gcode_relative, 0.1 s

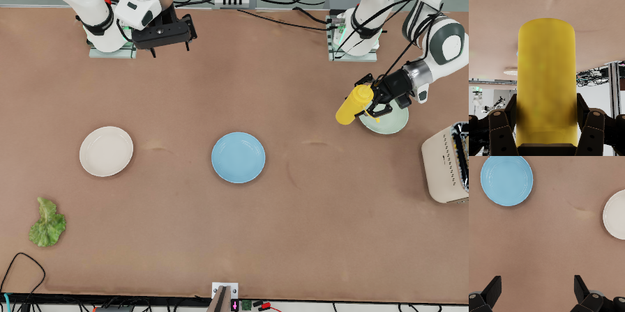R 345 -153 396, 0 0 -100, 24 -97 0, 88. L 403 402 204, 34 -84 -43, 93 38 -1, 62. Camera 861 29 1058, -32 -1 -95, -2 100 0

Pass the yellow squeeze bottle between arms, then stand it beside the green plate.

T1 G91 G1 X0.0 Y0.0 Z0.0 A0.0 B0.0 C0.0 S88.4
T2 G91 G1 X-0.9 Y9.2 Z-10.7 A0.0 B0.0 C0.0 S21.2
